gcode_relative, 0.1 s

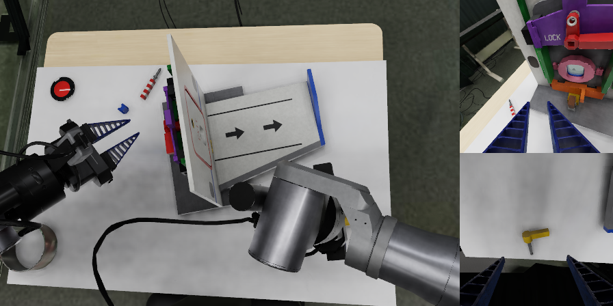R 212 -295 85, 5 -24 -97, 99 14 2, 91. L 348 77 158, 63 -66 -41, -78 -57 -27, 27. Camera 155 -203 856, 21 13 -97, 3 -99 -13

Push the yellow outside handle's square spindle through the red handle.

T1 G91 G1 X0.1 Y-0.7 Z0.8 A0.0 B-0.2 C-0.2 S91.9
T2 G91 G1 X3.2 Y3.1 Z-3.2 A-1.1 B4.7 C3.3 S27.7
